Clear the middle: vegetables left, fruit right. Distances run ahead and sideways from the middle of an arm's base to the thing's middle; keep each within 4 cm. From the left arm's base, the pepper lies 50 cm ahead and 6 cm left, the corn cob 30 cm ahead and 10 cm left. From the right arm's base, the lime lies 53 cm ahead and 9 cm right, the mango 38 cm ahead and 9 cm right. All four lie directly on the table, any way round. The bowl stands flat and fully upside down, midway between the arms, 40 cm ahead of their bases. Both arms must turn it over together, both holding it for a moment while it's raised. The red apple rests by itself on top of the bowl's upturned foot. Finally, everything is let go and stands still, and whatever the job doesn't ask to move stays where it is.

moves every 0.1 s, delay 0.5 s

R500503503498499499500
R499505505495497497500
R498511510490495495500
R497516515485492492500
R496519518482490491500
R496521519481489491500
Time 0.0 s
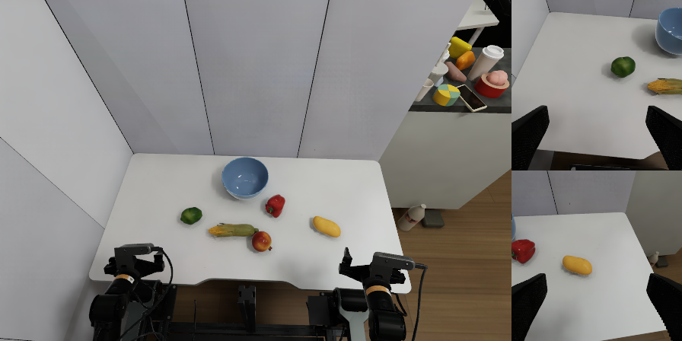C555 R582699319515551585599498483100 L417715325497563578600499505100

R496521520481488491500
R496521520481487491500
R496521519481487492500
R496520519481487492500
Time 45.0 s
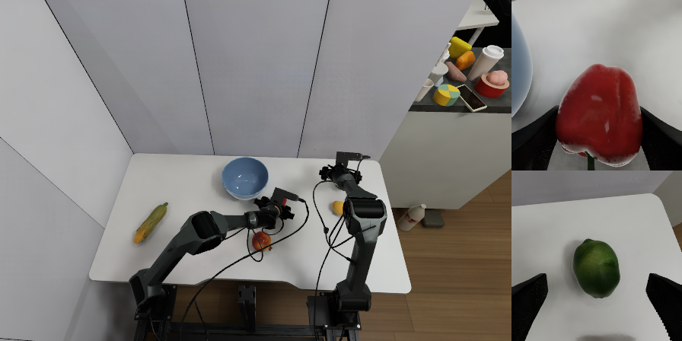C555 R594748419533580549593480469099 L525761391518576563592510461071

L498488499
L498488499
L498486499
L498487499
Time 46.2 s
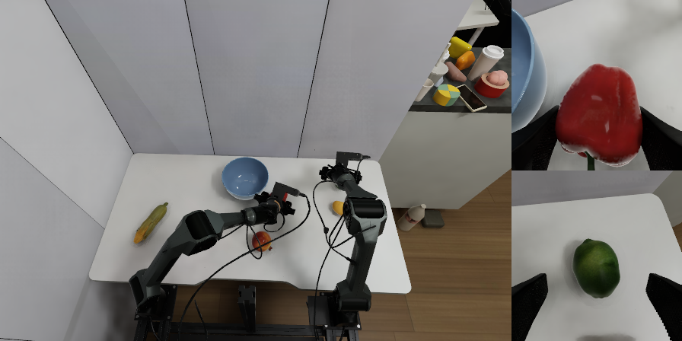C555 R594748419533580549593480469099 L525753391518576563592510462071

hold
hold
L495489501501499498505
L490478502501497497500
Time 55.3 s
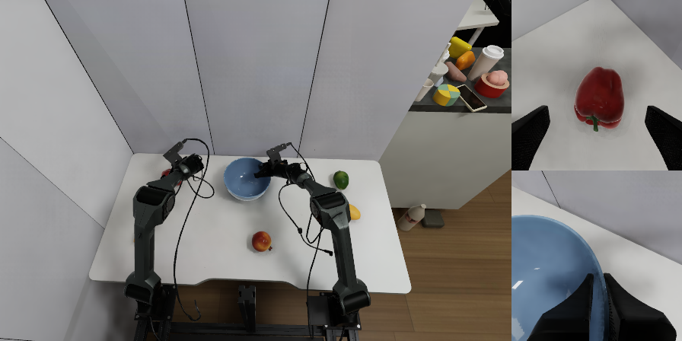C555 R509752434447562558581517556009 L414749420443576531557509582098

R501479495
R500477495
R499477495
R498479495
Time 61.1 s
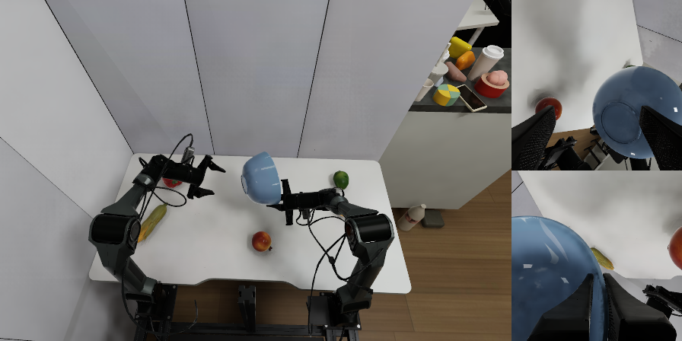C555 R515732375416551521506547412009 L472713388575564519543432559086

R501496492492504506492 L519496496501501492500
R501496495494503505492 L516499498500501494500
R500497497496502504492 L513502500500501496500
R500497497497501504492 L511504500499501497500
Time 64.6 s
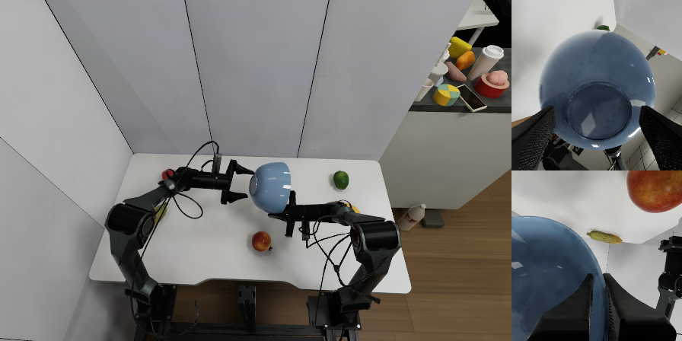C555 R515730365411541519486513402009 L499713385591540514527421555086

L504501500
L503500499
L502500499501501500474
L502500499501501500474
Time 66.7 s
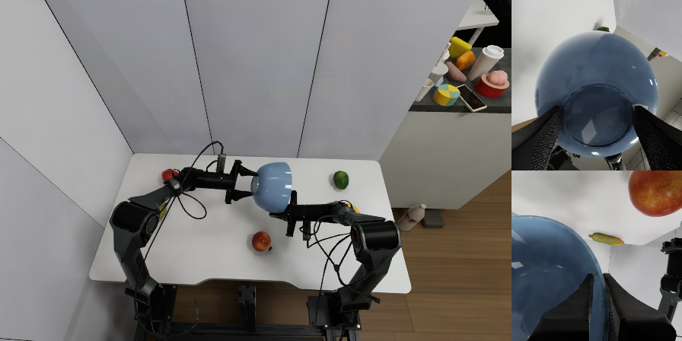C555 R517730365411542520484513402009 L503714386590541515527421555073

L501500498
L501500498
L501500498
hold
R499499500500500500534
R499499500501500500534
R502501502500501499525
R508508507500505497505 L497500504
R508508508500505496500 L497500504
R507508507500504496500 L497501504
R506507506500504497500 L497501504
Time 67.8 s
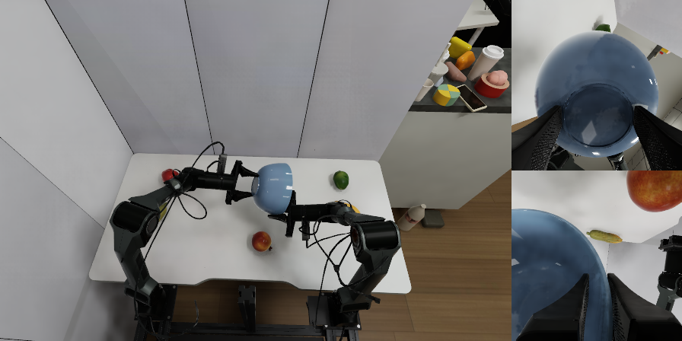C555 R515729364410540517487513402027 L503714385591540513528420554073

R517505503499503498500 L497500504
R528503500 L496500505
R538502497500499498500 L496500505
R543501493501497497500 L497500505
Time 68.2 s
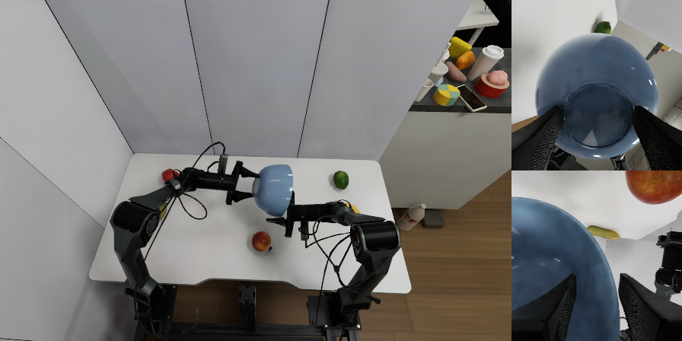C555 R514728364410539517487514402041 L504714384591540512528420553073

R536500494501497497500 L497500504
R536498495505496492500 L497500503
R538496496509494488500 L498500503
R529496496508494489500 L499499503
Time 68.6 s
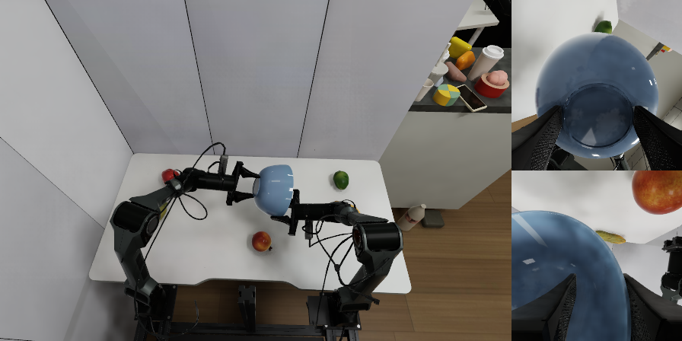C555 R520729366411541521484514402042 L504714384591540512528421555073

R525498496509493487500 L498500503502500501490
R523500496510492485500 L498501503504502502490
R523500498512491483500 L498503504508507506490
R523502500513491481500 L499505505511511509490
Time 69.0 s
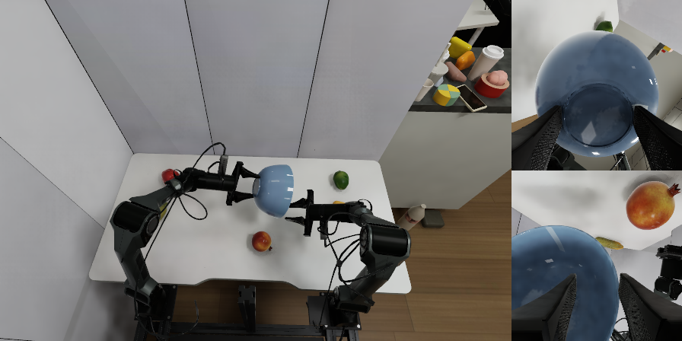C555 R533728365413545522486519403042 L504715384591540512528421554073

R521503501514490480512 L499506506513514512490
R520504502514490480512 L499507504513515513490
R519504503515489480512 L499507503513516513490
R519504503515489480507 L499508502513516514490
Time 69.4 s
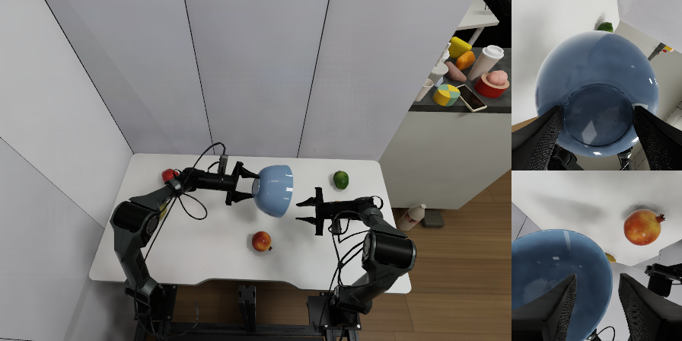C555 R541727365419555522496531405042 L503715384590542512530420552073

R517504503514488480509 L499508501512516514490
R517504503514488479506 L499508502513516514490
R516504503514487479508 L501508501513516515490
R517503504514487479506 L501508501513516515490
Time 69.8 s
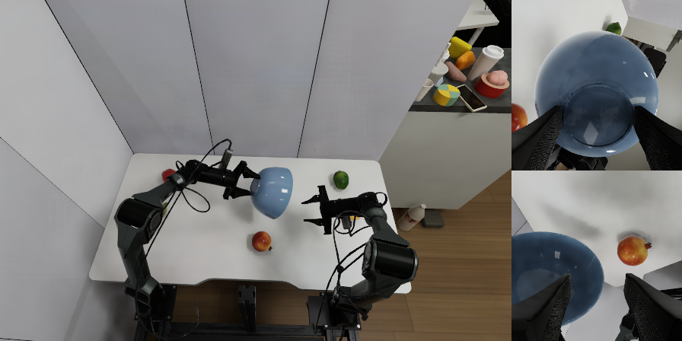C555 R547726365429567523512543411054 L503718387585552507547418534073

R517503505514487480509 L501508501513515515490
R517503506514486480506 L501508502512515516490
R517503506514486480509 L501508503513515516490
R517502506514486479507 L500508503513514516490
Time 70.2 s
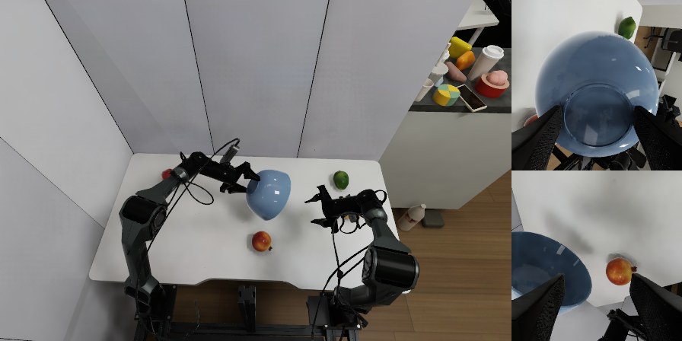C555 R553727366443578526534552421067 L501721389576565501565424510073

R517502506513486479510 L500508503512513516490
R517503505513485479507 L500507504512513517490
R517503505512485479510 L499508505513513517490
R517504504512485479507 L499508505513513518490
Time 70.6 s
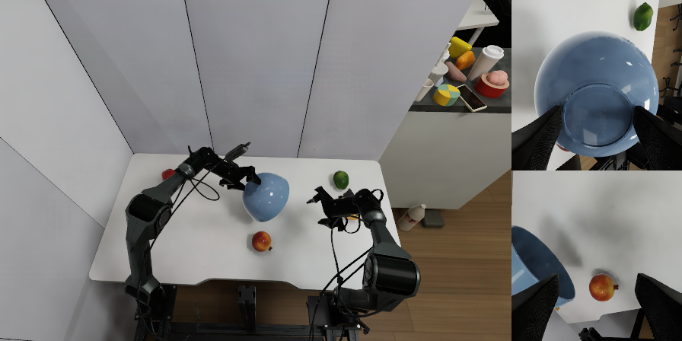C555 R556727366454584529552552433077 L501723390566575500575435490073

R517505503511485480507 L499509506512513518490
R517505503510484480505 L499509507512513518490
R517504504510484479500 L499511506511512518490
R517503504510484479500 L499513506511512519490
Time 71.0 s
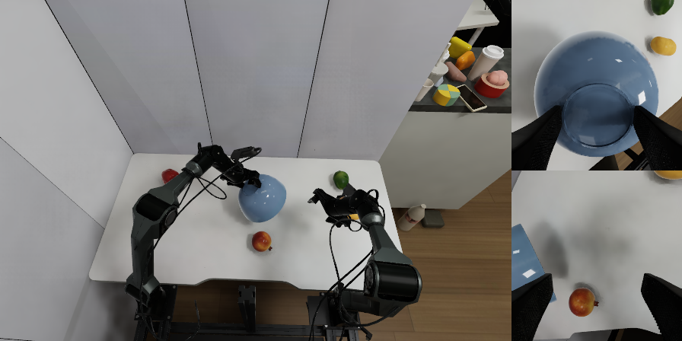C555 R561727368468588536573547451092 L500727391549587502582454466073

R518503504510484479500 L499520506509511519490
R517503504510484480500 L499524506507510518490
R512503504507488485500 L500519505505507512490
R510502504506490488500 L501517504502504507490
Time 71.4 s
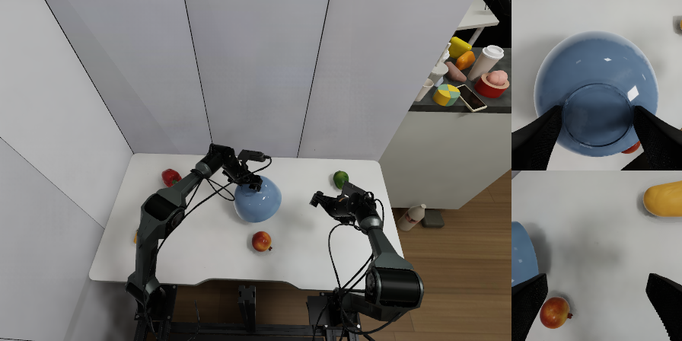C555 R565727369478589541586537465099 L499730392534594507583473451073

R508502503505492490500 L502514503501502504490
R507502502504492490500 L503513503500501503490
R506502502503493491500 L503511503
R506501502503494493500 L503508502
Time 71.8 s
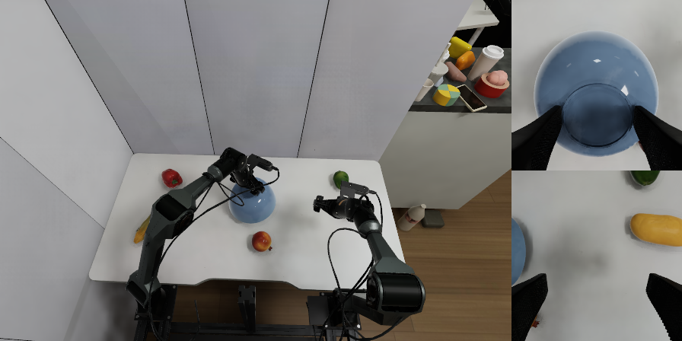C555 R569728369489588546596521482099 L498737393516598512579494439073

R505501502503495494500 L503506502500500501490
R505501502503496494500 L503507502
R505501502502496494500 L503508502
R504501502502496495500 L503507502
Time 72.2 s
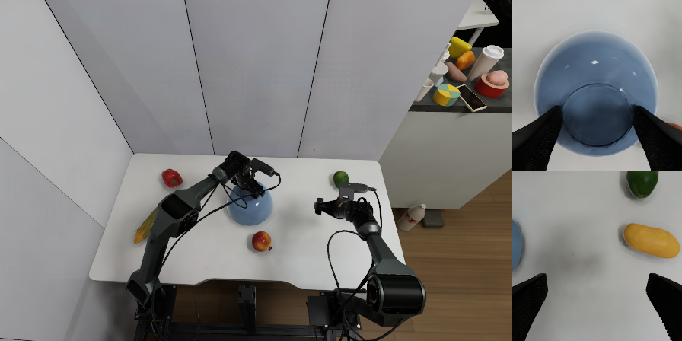C555 R571728370494587549599513490099 L497743394511599510578498437073

R504501501502496495500 L503504502501500500522
R504501502503496494500 L503503502501500500522
R504501501502496495500 L503502502501500500515
R503501501502497496500 L503502502
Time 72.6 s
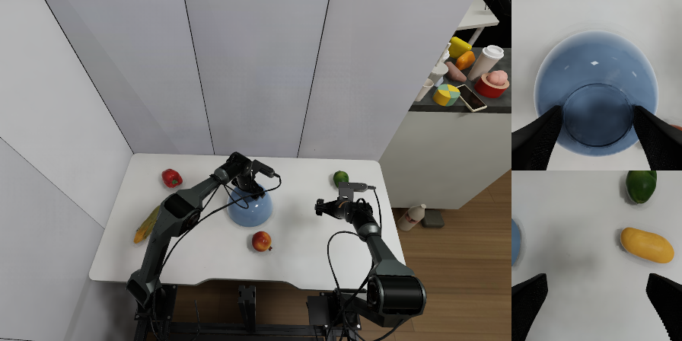C555 R572728370496586550599509494099 L497745394510599509578498437073

R502501501501498498500 L503502502
R502501501501498498500 L503503502
R502501501501498498500 L502503501
R501501501 L502502500
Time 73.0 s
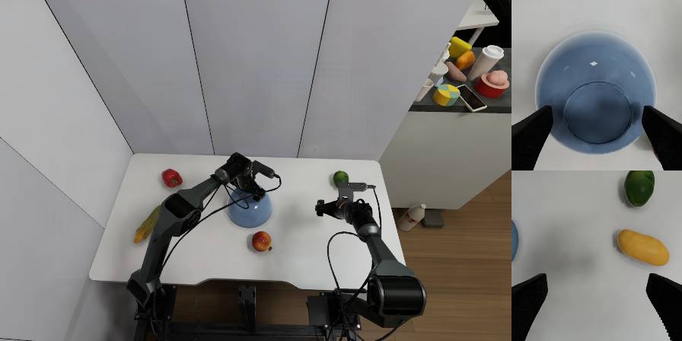C555 R573728370497586551600505497099 L497746394510599508578498437092

hold
hold
hold
hold
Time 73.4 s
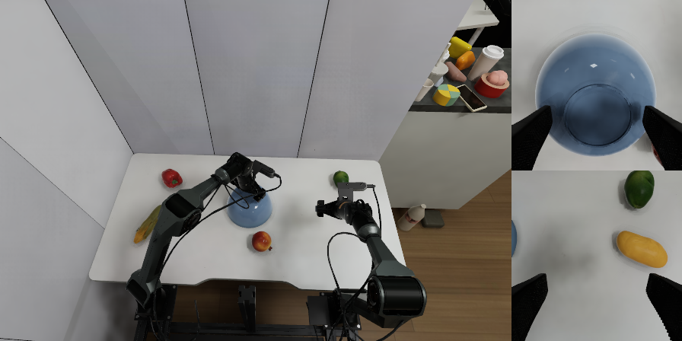C555 R573728370498586551600504499099 L498746394510599509578498437093

hold
hold
L498487499502500499500
L497474498504500498500
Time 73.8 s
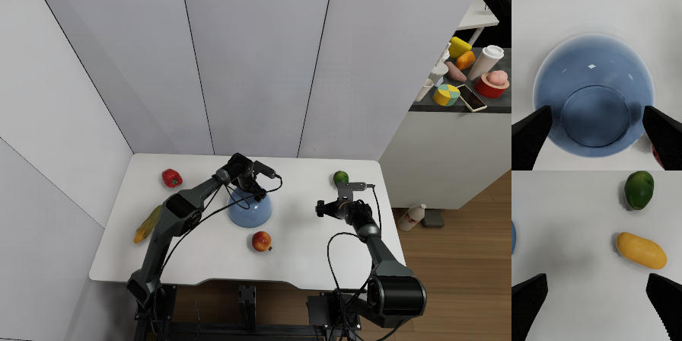C555 R573728371498585552600503499099 L498746394510599509578498437093

L500471484505502497500
L503472471505505496500
L505480467504506497500
L508493464503507498500
L509502462502507499500
L509508459502508499500
L507506468502506499500
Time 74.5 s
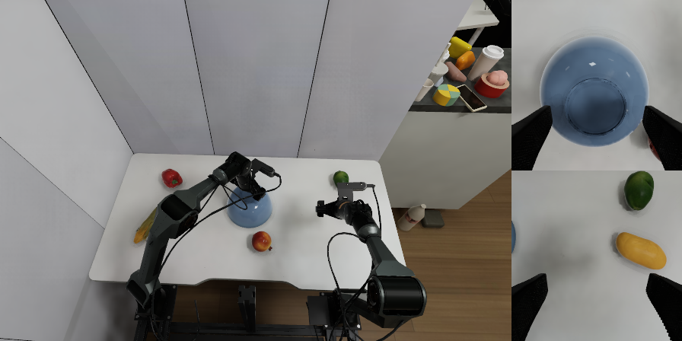C555 R573728371498585552600503499099 L498740392512598513577499436093

L507505469502507498506
L508506467503508497506
L509507461503509497500
L508506468503508498500
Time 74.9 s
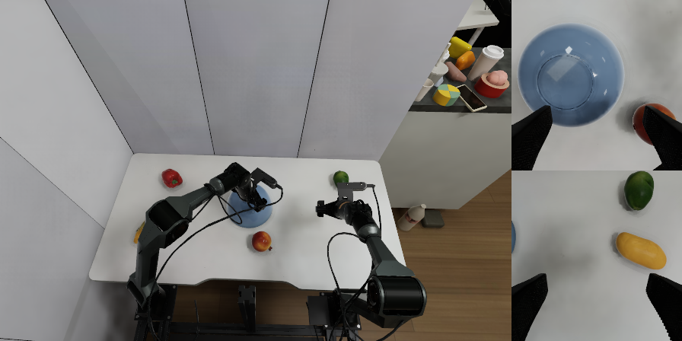C555 R573728371498585552600503499099 L500739379515598514572499430093

L507504472502507498500
L505503476502506498500
L504503478502506498500
L504503480502505498500
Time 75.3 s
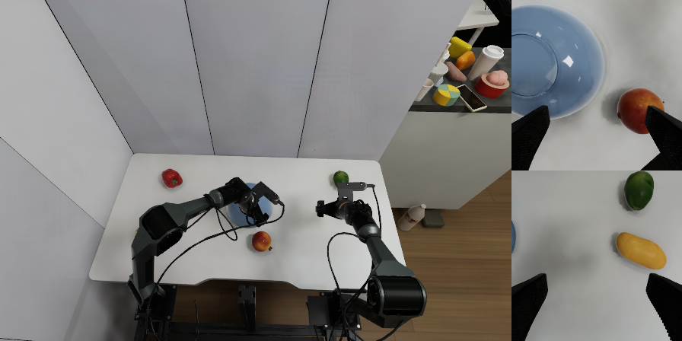C555 R573728371498585552600503499099 L502742368518597515565499424098

L503502484502504498500
L502500489501503498500
L501499491
L501499492501502499500
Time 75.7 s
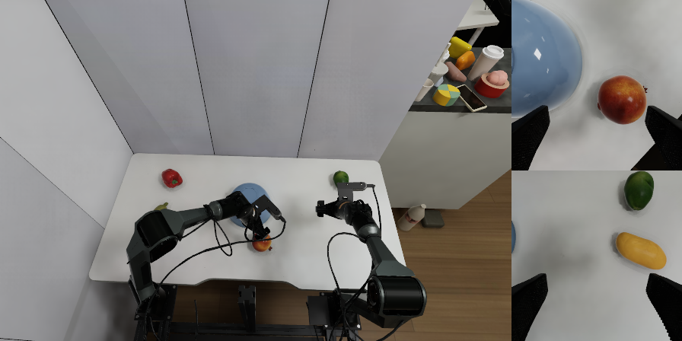C555 R574728371498585552600503499099 L504744358521597515559500419099

L501500491501503499500
L501501491
L501501491501503499500
L501500493
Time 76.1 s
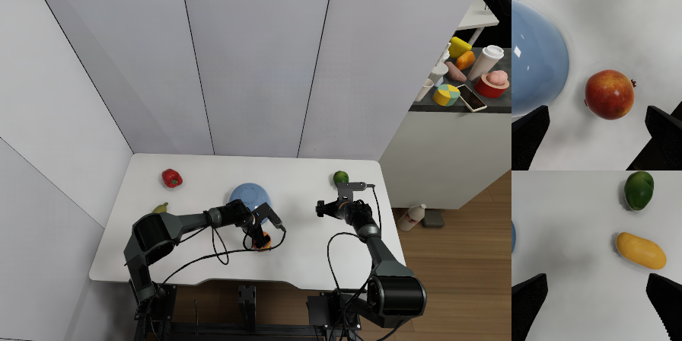C555 R574728371498585552600503499099 L505745353523596515555500416099

L500498496
L499498498
L499498499
L499498499
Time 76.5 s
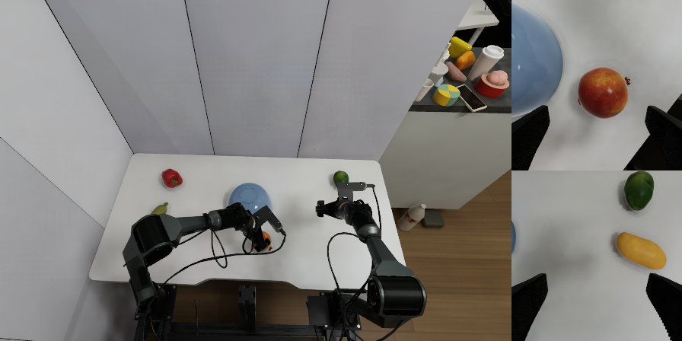C555 R574728371498585552600503499099 L505746350524596515553500415099

L498498499
L499498499
hold
hold
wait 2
